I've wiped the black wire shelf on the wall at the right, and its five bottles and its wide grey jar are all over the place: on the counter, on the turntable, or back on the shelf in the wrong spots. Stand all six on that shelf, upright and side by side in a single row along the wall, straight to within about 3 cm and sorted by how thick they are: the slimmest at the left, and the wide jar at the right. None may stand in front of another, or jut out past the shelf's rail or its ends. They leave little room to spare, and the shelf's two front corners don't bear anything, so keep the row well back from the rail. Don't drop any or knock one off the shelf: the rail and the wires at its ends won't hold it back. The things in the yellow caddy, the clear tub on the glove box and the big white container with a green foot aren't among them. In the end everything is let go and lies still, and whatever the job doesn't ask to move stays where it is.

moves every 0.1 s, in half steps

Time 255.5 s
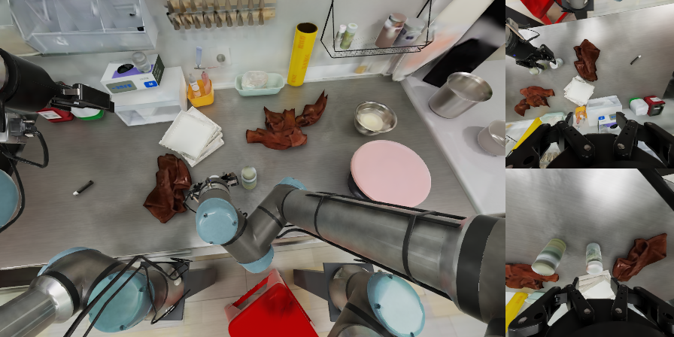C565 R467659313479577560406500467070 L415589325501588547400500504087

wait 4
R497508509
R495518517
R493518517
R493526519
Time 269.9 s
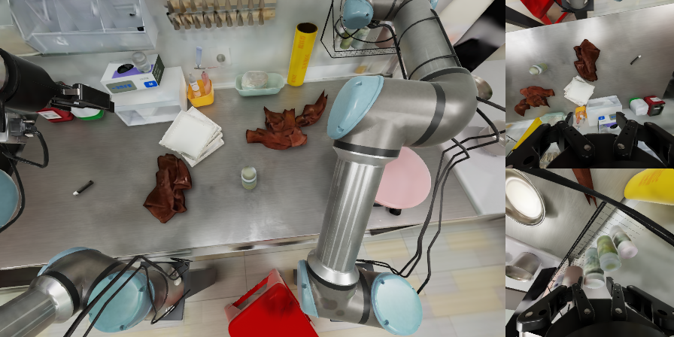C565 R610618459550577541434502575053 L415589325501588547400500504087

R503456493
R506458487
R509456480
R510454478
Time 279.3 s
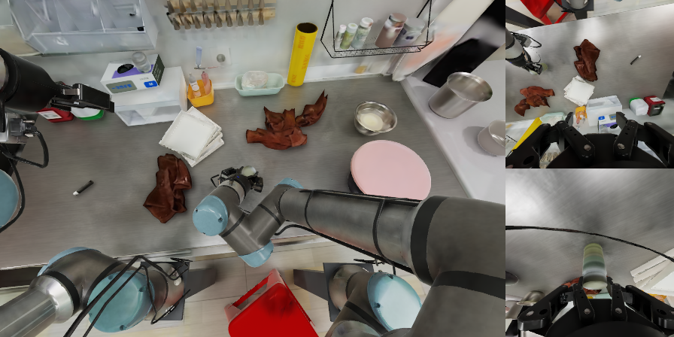C565 R498668323525570567406500535051 L415589325501588547400500504087

R500502500500500500460
R500502500498500500460
R500502498498500500460
hold
hold
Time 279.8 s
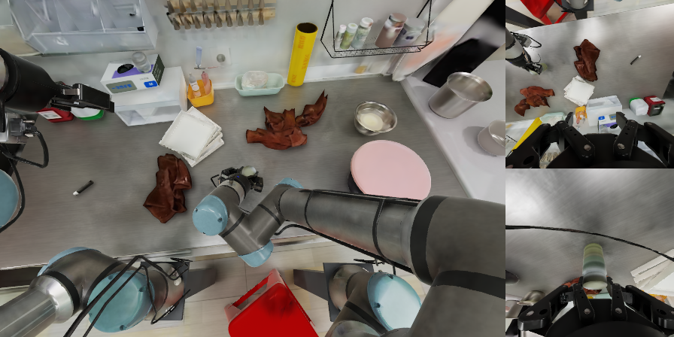C565 R498668323525570566406500535050 L415589325501588547400500504087

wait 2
R500490500
R498478500
R498478500
R500468500
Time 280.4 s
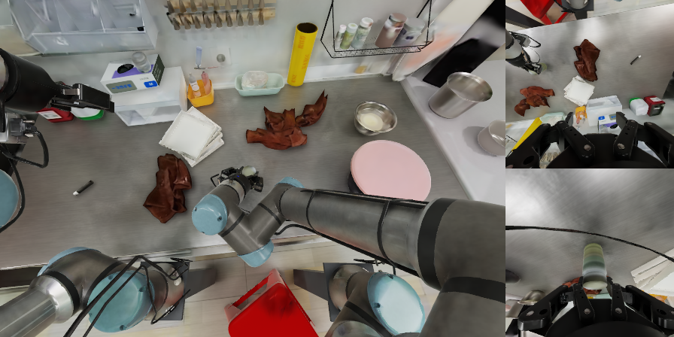C565 R498666323525571566406501535050 L415589325501588547400500504087

R502462498
R505456495
R507452493
R510454488
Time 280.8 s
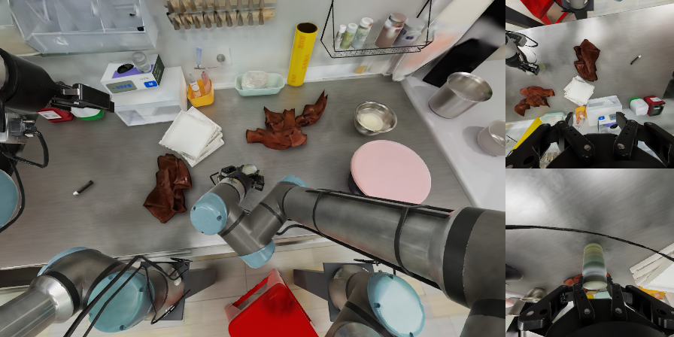C565 R499662322525571566406501535050 L415589325501588547400500504087

R515458481
R519460479
R522464474
R519474479
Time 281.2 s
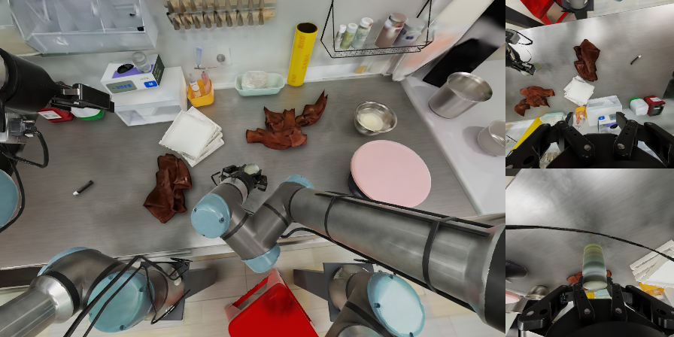C565 R501657320525571566406500535050 L415589325501588547400500504087

R513482484
R507488491
R503494495
R502496498
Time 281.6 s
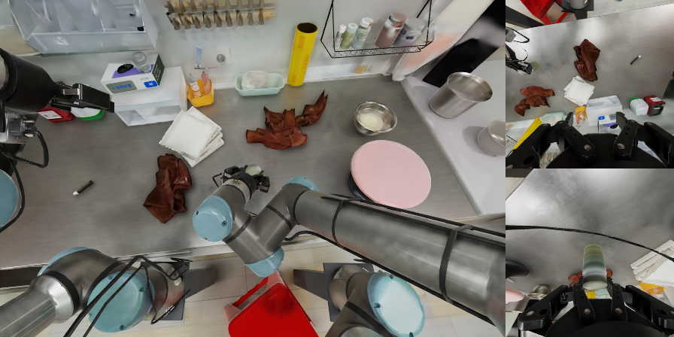C565 R502656318525571566406500535050 L415589325501588547400500504087

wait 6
R499498506
R496490527500502500490
R494480560500506500490
R495466600500510500490
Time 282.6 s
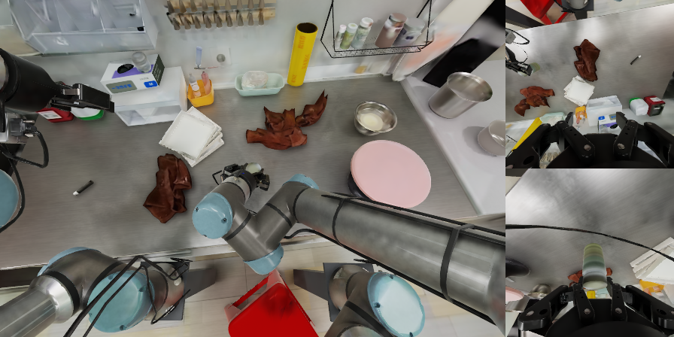C565 R502654321525571566407500536050 L415589325501588547400500504087

R498450644498514500490
R509436685498518500490
R526420725496522501490
R550406759496526501490
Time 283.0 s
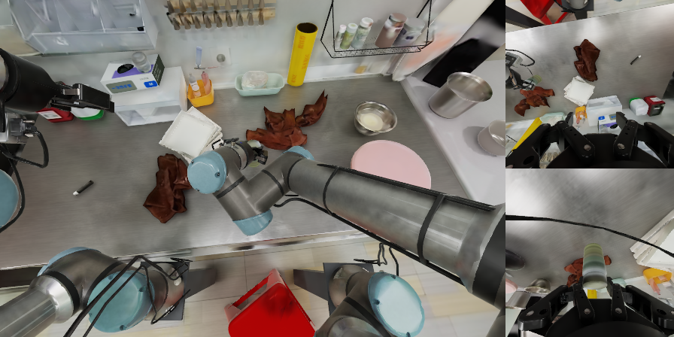C565 R502647341530571563410500543050 L415589325501588547400500504087

R548424707496520501490
R573416727498522500490
R605406744498524500490
R590422696498520500490
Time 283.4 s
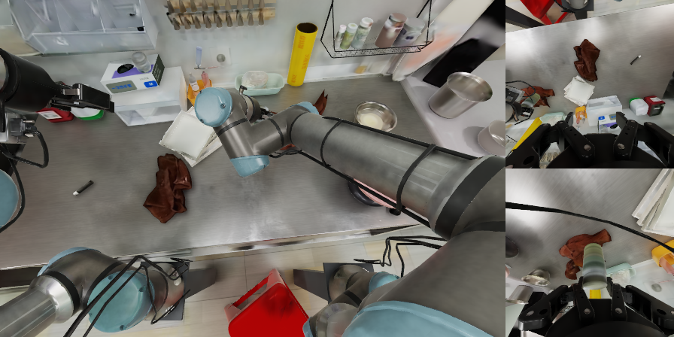C565 R510637369536572559414500551050 L415589325501588547400500504087

R625408722498522500490
R601432661498516500490
R640416689498520500490
R684402710498524500490
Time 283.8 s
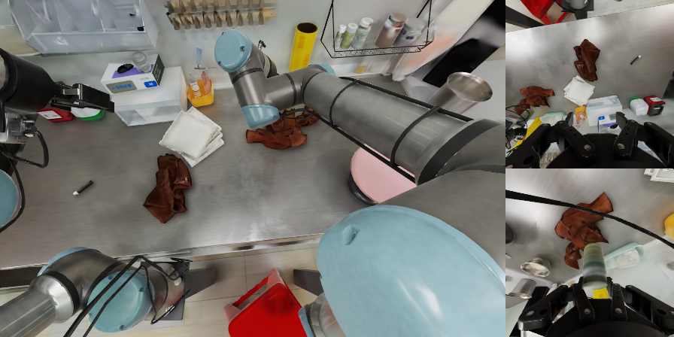C565 R524627392540573556419501558050 L415589325501588547400500504087

R659418672500520500490
R702404685500522500490
R654430632500516500490
R699416645500520500490
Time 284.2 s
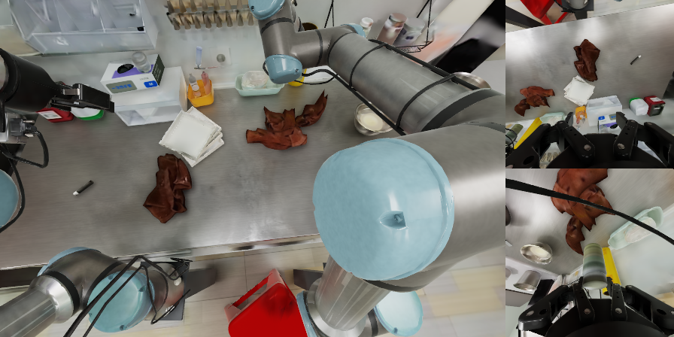C565 R545616414545573552424500565050 L415589325501588547400500504087

R738404648500522498490
R701422618500518498490
R735412616500520498490
R676438580500514500490
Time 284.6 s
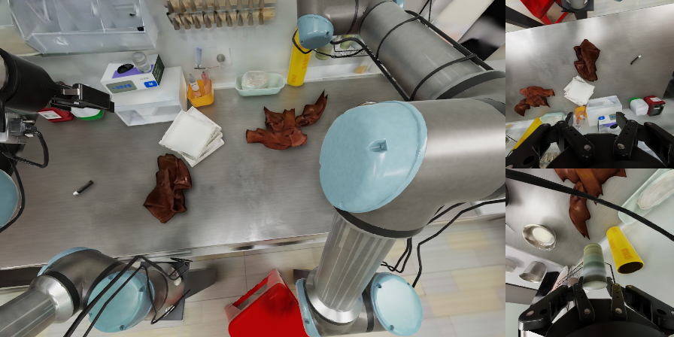C565 R570606429549572548430501571050 L415589325501588547400500504087

R706428576500516500490
R731424570500518500490
R688438553500514500490
R703436547500516498490
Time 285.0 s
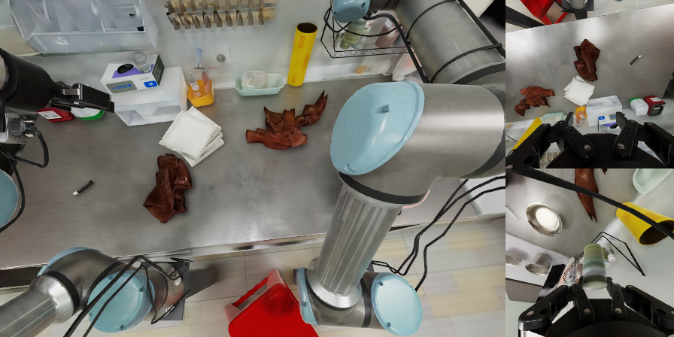C565 R595597438553572545435501576050 L415589325501588547400500504087

R701438535500516498490
R697440527500516498490
R678448518500514498490
R638460511500510498490
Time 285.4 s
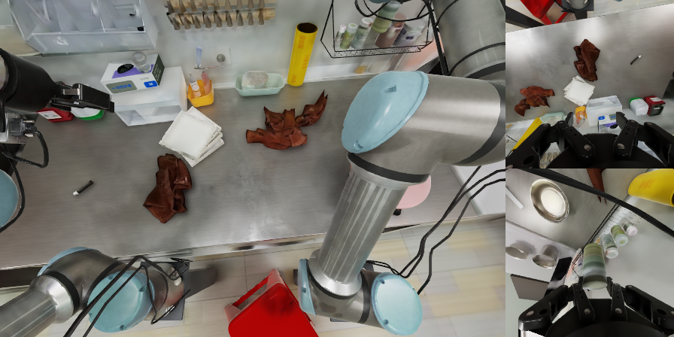C565 R617590441556572541440501580050 L415589325501588547400500504087

R590476505500506500490
R553486503
R529494501
R514498502
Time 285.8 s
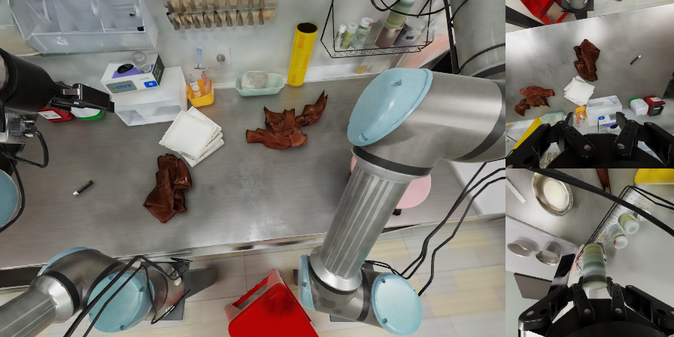C565 R626587442557572540441501581050 L415589325501588547400500504087

R508500501
R504502501
hold
hold
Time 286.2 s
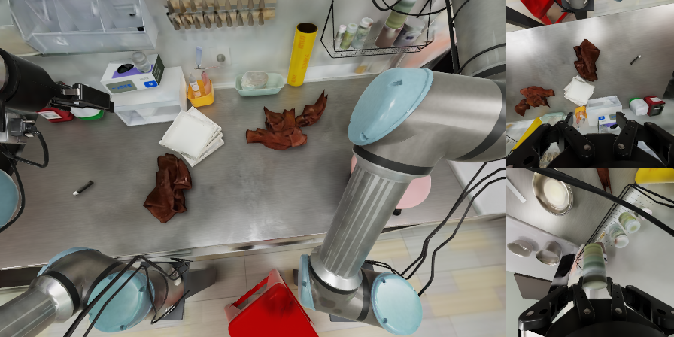C565 R626587442557572540441501581050 L415589325501588547400500504087

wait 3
R498506511
R497512521
R495518529
R494520536
R492522538
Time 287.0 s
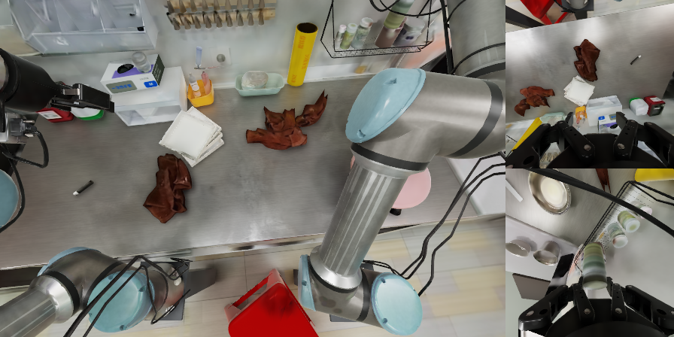C565 R626589445557572540441501581050 L415589325501588547400500504087

R493524540
R492528538
R494532538
R494534536
